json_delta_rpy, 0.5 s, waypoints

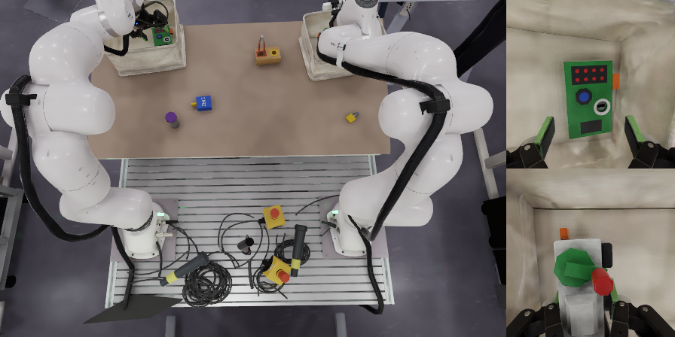R 644 -327 65, 25 5 -97, 18 -98 -1, 50. L 684 350 104, 23 -21 -95, 22 -94 25, 82. Camera -141 -26 1069, 28 0 -96, -1 -100 -1

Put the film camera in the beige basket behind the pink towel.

{"right": {"position": {"x": 2.7, "y": 0.2, "z": -4.7}, "rotation": {"roll": -0.6, "pitch": -1.5, "yaw": -1.0}, "grip": 0.11}, "left": {"position": {"x": -0.1, "y": 0.2, "z": -0.2}, "rotation": {"roll": 0.0, "pitch": -0.1, "yaw": 0.0}, "grip": 1.00}}
